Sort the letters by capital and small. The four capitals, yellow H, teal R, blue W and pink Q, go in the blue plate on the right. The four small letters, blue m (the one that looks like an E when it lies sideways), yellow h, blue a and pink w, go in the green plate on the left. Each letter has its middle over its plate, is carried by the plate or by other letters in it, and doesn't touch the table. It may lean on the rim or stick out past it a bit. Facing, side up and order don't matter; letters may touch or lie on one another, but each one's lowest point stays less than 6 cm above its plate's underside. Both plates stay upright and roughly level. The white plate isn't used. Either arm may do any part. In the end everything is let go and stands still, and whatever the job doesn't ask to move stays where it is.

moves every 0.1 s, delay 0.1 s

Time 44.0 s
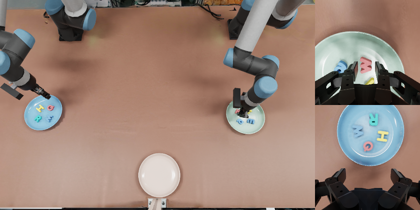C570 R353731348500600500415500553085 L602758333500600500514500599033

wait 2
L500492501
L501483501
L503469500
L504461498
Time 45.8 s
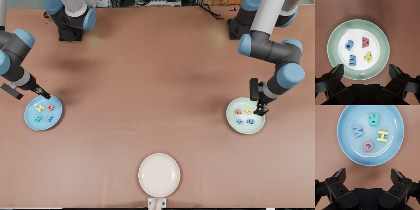C570 R353731348500600500415500553085 L611731332500600501514499599085

hold
hold
hold
hold
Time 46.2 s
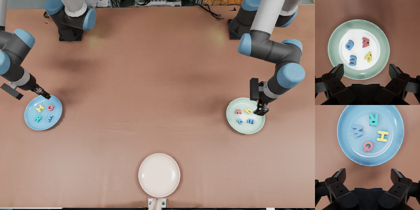C570 R353731348500600500415500553085 L610731332500600501514499599085

hold
hold
hold
hold
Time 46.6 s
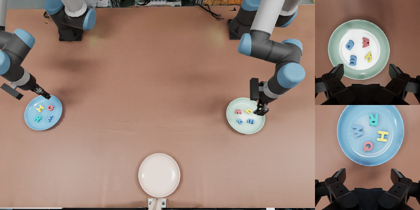C570 R353731348500600500415500553085 L610731332500600500514500599085

hold
hold
hold
hold
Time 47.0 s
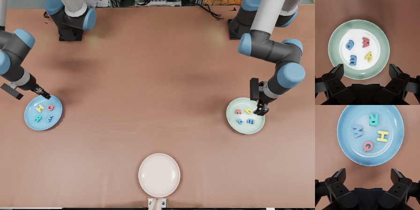C570 R353731348500600500415500553085 L610731332500600500514500599085

done
